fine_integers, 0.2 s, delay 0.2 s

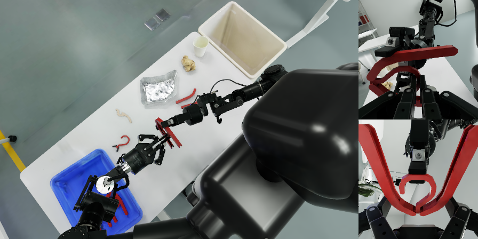R 299 98 344, 31 92 24, -29 -15 95, 87. L 254 103 330, -4 -97 -22, -95 10 -29, 8. Camera 112 169 1121, 19 -18 -96, -67 -74 0
29895,9806,34353,814,17077,20947,8653,25404,10288,32998,11543,-16308,12597,772

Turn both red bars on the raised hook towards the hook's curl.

28507,10027,33933,889,17060,20964,7922,25439,10290,33007,11546,-16304,12601,0
